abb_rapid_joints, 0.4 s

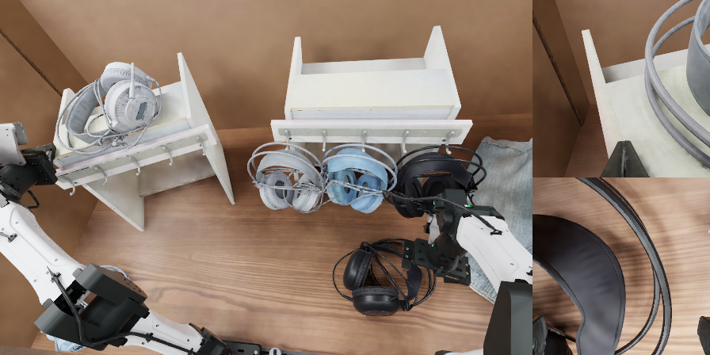R joints -3 91 53 -59 -6 8, 229 -244 65, -10 12 -99, -22 -97 -9, 92. L joints 59 103 115 -40 50 27, 349 586 423, 94 11 -31, 9 -99 -7, 0. Camera -9 -15 859, 53 20 -82, 11 -98 -17
T_ROB_R: MoveAbsJ [-3.0,90.7,53.0,-58.6,-6.1,8.4], vmax, fine, tool0;
T_ROB_R: g_MoveTo 92.4;
T_ROB_L: MoveAbsJ [58.9,103.3,115.0,-40.5,49.8,26.7], vmax, fine, tool0;
T_ROB_L: g_MoveTo 0.0;

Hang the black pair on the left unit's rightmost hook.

T_ROB_R: MoveAbsJ [-2.3,93.1,48.4,-51.6,-6.5,8.4], vmax, fine, tool0;
T_ROB_R: g_MoveTo 92.7;
T_ROB_L: MoveAbsJ [58.9,104.9,114.3,-42.4,51.0,26.6], vmax, fine, tool0;
